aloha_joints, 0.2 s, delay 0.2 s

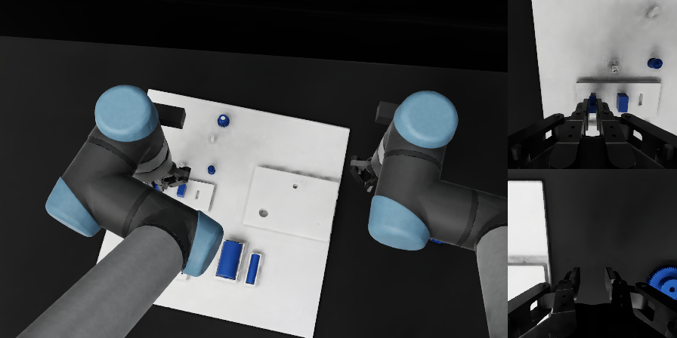R joints -192 -66 108 -132 -90 -4, 580 -236 60, 0 0 -100, -13 -99 0, 31. L joints -204 -66 110 -133 -90 -17, 561 147 50, -1 0 -100, -13 -99 0, 9. Camera 248 -43 1069, 32 2 -95, 8 -100 0
[-3.562, -1.158, 1.912, -2.315, -1.572, -0.291, 0.10, -3.354, -1.159, 1.885, -2.299, -1.572, -0.077, 0.36]

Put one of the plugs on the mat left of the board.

[-3.392, -1.261, 2.032, -2.337, -1.571, -0.122, 0.00, -3.072, -0.981, 1.585, -2.178, -1.569, 0.203, 0.36]
